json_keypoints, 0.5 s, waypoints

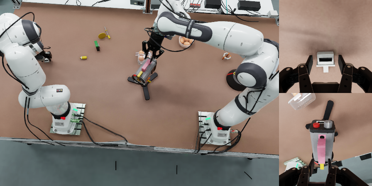R 286 -19 329, -42 24 -88, -49 -87 -1, 36. L 413 780 17, 2 0 -100, -15 99 0, 60. Camera -302 10 1276, 36 1 -93, 6 -100 1
{"right": {"points": [335.9, -48.6, 434.2, 299.8, 5.3, 329.4, 272.1, -43.7, 328.9]}, "left": {"points": [411.2, 779.7, 137.4, 407.5, 819.6, 17.5, 419.5, 740.9, 17.4]}}

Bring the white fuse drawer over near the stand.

{"right": {"points": [335.9, -48.6, 434.2, 299.7, 5.3, 329.4, 272.0, -43.8, 328.8]}, "left": {"points": [412.3, 779.8, 135.5, 408.5, 819.8, 15.6, 420.5, 741.2, 15.4]}}
